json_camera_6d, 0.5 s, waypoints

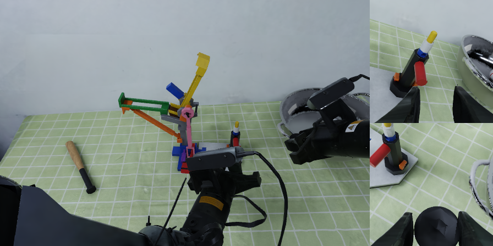R 239 36 483, -20 9 98, 87 -45 22, 32. L 98 78 491, 40 -47 78, 82 -20 -54, 25. Camera 547, -7 -71 -70
{"right": {"position": [0.239, 0.036, 0.483], "rotation": [-0.461, -0.887, -0.009, 0.866, -0.452, 0.216], "gripper": 0.032}, "left": {"position": [0.098, 0.078, 0.491], "rotation": [-0.408, -0.859, -0.310, 0.821, -0.196, -0.536], "gripper": 0.025}}

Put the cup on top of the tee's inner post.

{"right": {"position": [0.149, -0.031, 0.521], "rotation": [-0.560, -0.822, -0.104, 0.688, -0.531, 0.495], "gripper": 0.000}, "left": {"position": [0.098, 0.077, 0.491], "rotation": [-0.408, -0.859, -0.310, 0.821, -0.196, -0.537], "gripper": 0.026}}
